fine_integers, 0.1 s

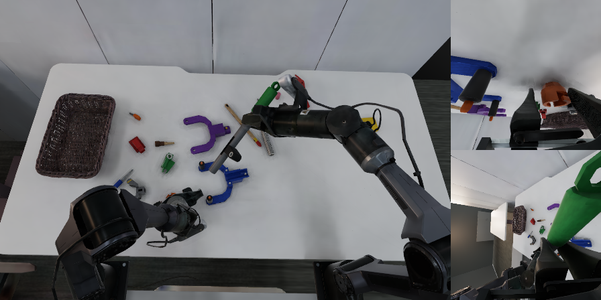R 338 -65 302, 36 74 -57, 7 -63 -77, 22. L 219 148 20, 44 22 -87, -46 89 0, 67. Camera -9 15 903, 41 -3 -91, -1 -100 3
33843,-6503,30219,-22058,1197,-4562,2196,21946,14808,2035,-6241,25598,1605,6665

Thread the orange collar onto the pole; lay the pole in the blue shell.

33850,-6502,30205,-22065,1203,-4551,0,21972,14844,2034,-6262,25593,1611,6684
